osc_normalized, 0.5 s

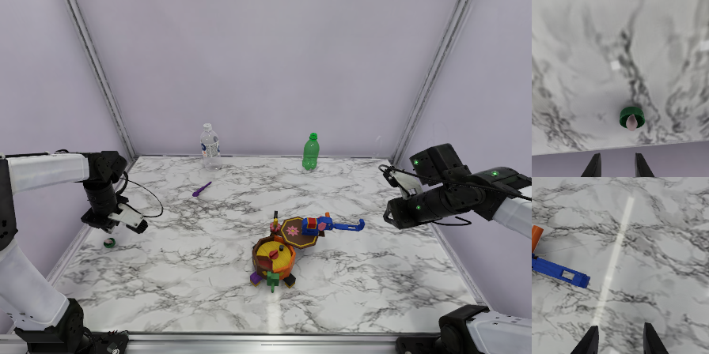R 247 -317 186, 51 14 -85, 27 -96 1, 29. L 296 438 76, 8 23 -97, -98 21 -3, 27. Camera -174 1 659, 77 -1 -64, 0 -100 1

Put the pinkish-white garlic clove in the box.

[0.000, 0.000, 0.000, 0.000, 0.000, 0.000, 0.37, -0.014, 0.030, -0.019, 0.002, 0.016, -0.018, 0.42]
